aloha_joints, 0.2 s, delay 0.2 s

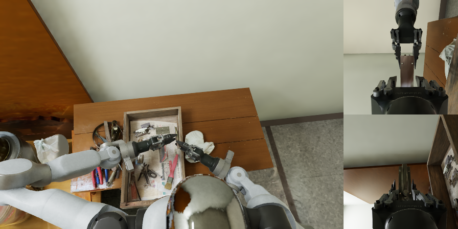R joints -91 48 7 125 114 -20 -10, 332 6 206, 56 83 6, -2 9 -100, 32. L joints 152 21 -67 -117 34 -10 -37, 359 20 209, 26 -96 -9, -3 9 -100, 45. Camera -1 56 1182, 44 -3 -90, -6 -100 0
[2.656, 0.371, -1.171, -2.050, 0.591, -0.177, -0.646, 0.44, -1.590, 0.834, 0.117, 2.174, 1.989, -0.341, -0.182, 0.31]

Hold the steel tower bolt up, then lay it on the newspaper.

[2.614, 0.292, -1.145, -2.051, 0.641, -0.253, -0.632, 0.32, -1.631, 0.780, 0.154, 2.177, 1.979, -0.358, -0.237, 0.00]
